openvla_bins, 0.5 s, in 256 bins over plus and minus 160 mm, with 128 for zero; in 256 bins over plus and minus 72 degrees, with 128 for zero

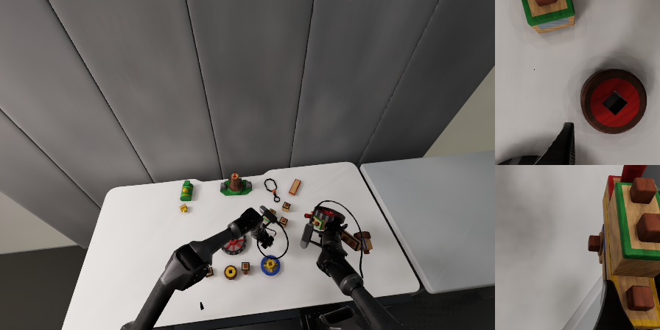R 296 229 844, 31 -11 95, 22 -96 -18, 31. L 58 303 1001, 19 52 83, 66 55 -50, 74. Camera 1007, -3 -65 -76

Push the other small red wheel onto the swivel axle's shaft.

129 128 128 128 128 128 0 128 128 127 128 128 128 192
